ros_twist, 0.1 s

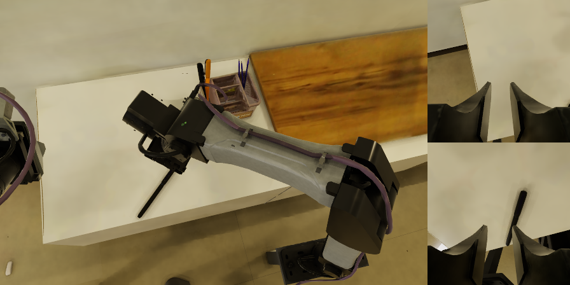R 273 24 88, 31 9 -95, -55 -79 -25, 32. L 298 249 201, 80 -14 -58, -18 -98 0, 24. Camera 65 18 737, 33 -16 -93, -19 -98 10

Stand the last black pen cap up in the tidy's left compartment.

right_twist: {linear: {x: -0.011, y: 0.040, z: -0.090}, angular: {x: -0.04, y: 0.27, z: -0.08}}
right_gripper: {position: 0.032}
left_twist: {linear: {x: 0.000, y: 0.000, z: 0.000}, angular: {x: 0.00, y: 0.00, z: 0.00}}
left_gripper: {position: 0.024}
